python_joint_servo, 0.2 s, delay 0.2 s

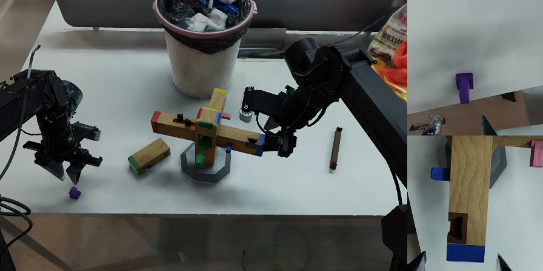R joints 18 115 116 -78 -18 -58, 396 -112 169, 6 34 -94, 98 -20 -1, 55. L joints 1 115 91 -79 -4 14, 320 329 70, -25 6 -97, -20 -98 0, 30. Camera -2 12 716, 58 2 -81, 6 -100 2
right.servo_j([0.316, 2.003, 2.017, -1.358, -0.310, -1.006])
right.gripper.move(0.055)
left.servo_j([0.023, 2.001, 1.591, -1.379, -0.074, 0.238])
left.gripper.move(0.030)

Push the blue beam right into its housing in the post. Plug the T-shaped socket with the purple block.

right.servo_j([0.323, 1.997, 1.935, -1.262, -0.313, -1.007])
right.gripper.move(0.056)
left.servo_j([0.028, 2.007, 1.500, -1.276, -0.073, 0.236])
left.gripper.move(0.029)
